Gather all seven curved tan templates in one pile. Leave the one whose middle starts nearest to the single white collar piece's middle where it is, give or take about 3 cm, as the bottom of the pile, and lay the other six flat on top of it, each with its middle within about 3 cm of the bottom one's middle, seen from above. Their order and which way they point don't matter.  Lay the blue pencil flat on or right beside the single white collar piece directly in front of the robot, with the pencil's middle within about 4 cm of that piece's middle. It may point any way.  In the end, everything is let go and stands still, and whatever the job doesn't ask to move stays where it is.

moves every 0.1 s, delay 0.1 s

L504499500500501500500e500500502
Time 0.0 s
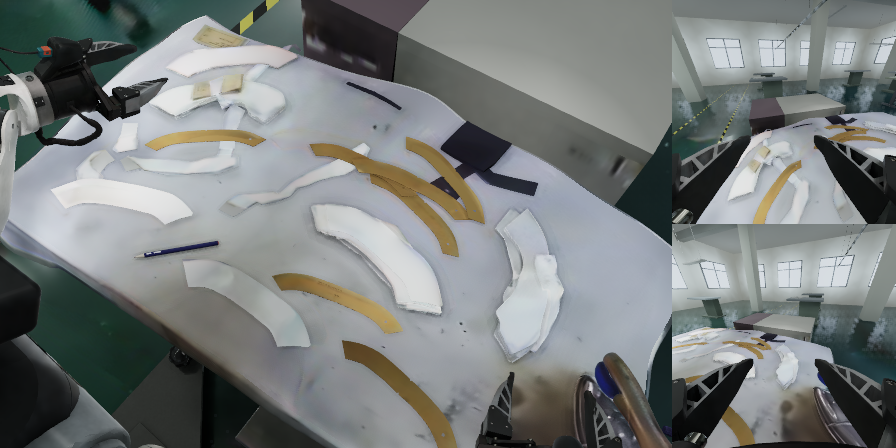C559 R557679303524525594597501475082e476704238 L429677427575526561563503422082e368707326

L515498499501505500500e499499508
L530496496502510499500e498497516
L544496493502515499500e497495523
L553497490502518501500e496493530
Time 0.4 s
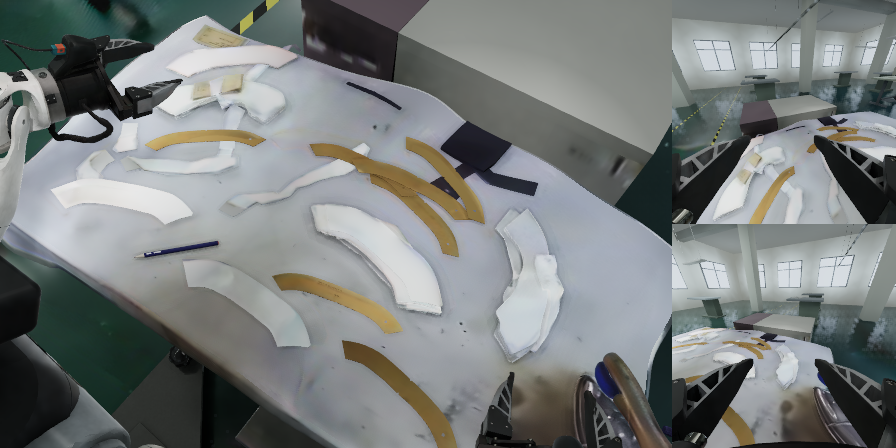C559 R557679303524525594597501475082e476704238 L438676426581524553554504416082e367706330

L558500486502520502500e496490535
L559505482502522503500e494486538
L555513481501522505500e493482540
L547522482500521508500e492478541
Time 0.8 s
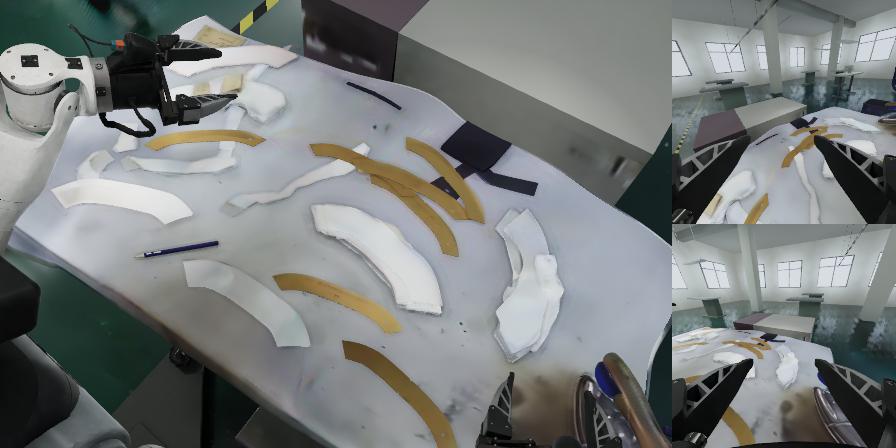C559 R557679303524525594597501475082e476704238 L462677419593525527526508404082e365701345

L537530485499519510500e491474540
L525538491498516512500e489471538
L510544500498512513500e488468535
L495547510497508514500e486466530
